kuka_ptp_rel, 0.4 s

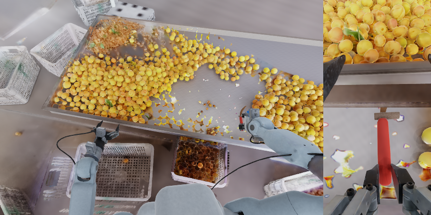R joints -76 -43 19 113 143 -26 23, 456 -456 477, 39 -18 -90, -15 -98 13, 17. L joints 77 -46 -51 -121 -45 37 11, 539 323 522, 92 -27 -29, -29 -96 -2, 101. Camera 54 55 1492, 50 -3 -87, -9 -100 -1

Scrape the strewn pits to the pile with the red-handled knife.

R: PTP_REL {A1 -4.72, A2 -1.68, A3 0.75, A4 -4.88, A5 -12.87, A6 4.18, A7 -1.23}
R: GRIP(0.0)
